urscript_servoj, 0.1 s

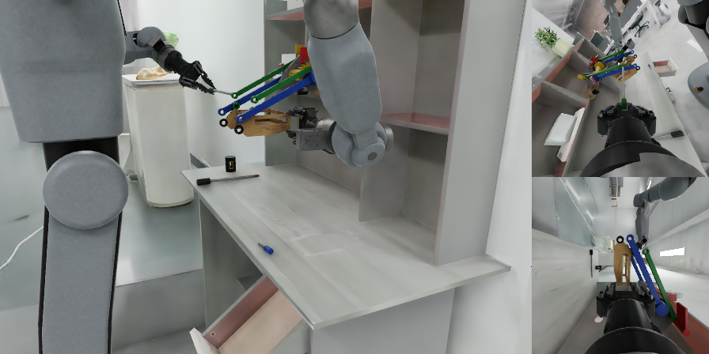R joints 22 57 -112 77 -32 30 63, 470 10 258, 0 100 -1, 2 1 100, 41. L joints 114 -34 -82 -108 -19 -31 66, 378 347 316, 50 -71 -48, -70 -1 -72, 15. Camera 25 -881 410, 38 88 -28, 92 -40 0
servoj([0.3828, 0.9909, -1.9498, 1.3490, -0.5531, 0.5320, 1.1003]) # right
rq_move(152) # right
servoj([1.9883, -0.5927, -1.4366, -1.8871, -0.3394, -0.5349, 1.1577]) # left
rq_move(218) # left

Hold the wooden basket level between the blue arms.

servoj([0.3992, 0.9827, -1.9523, 1.3652, -0.5477, 0.5358, 1.0889]) # right
rq_move(255) # right
rq_move(255) # left
